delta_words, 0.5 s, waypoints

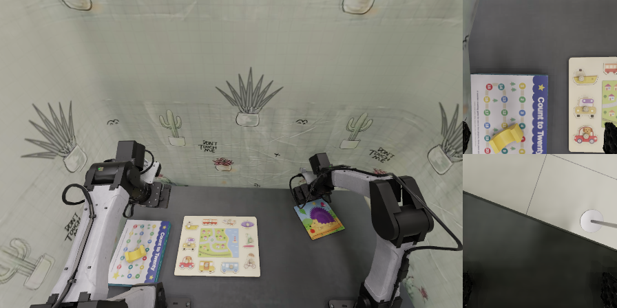R 311 810 512, -10 95 28, 95 1 31, 94. L -248 588 361, -3 94 35, 100 5 -5, 94. Camera 825, 0 73 68, 100 1 0

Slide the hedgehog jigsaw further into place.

R down 4 tipaway 0 L right 1 up 3 near 4 tipright 1 open 1
